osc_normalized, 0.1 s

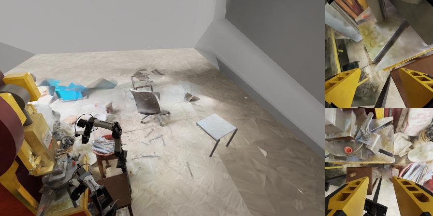R 315 -271 989, 44 24 -87, 30 -95 -11, 48. L 247 155 861, 59 18 -79, -15 -93 -33, 81. Camera -389 788 2108, -3 -82 -58, -100 3 0

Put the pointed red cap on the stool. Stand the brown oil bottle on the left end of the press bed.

[0.008, 0.026, -0.011, 0.003, -0.006, 0.046, -0.02, -0.015, -0.039, -0.033, -0.007, -0.051, 0.001, -0.71]
